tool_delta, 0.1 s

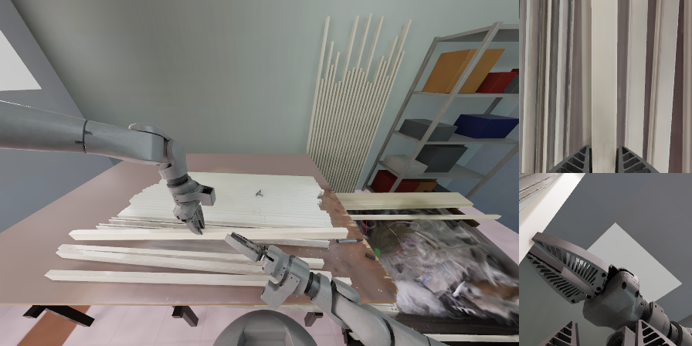R -86 422 277, -88 -21 42, -14 -74 -66, 43. L -235 499 364, 5 100 0, -3 0 -100, 18. Base. Camera 652, 0 54 84, 100 0 0

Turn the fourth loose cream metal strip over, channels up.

R500501501497500495501 L505499490500501500482 B500500500
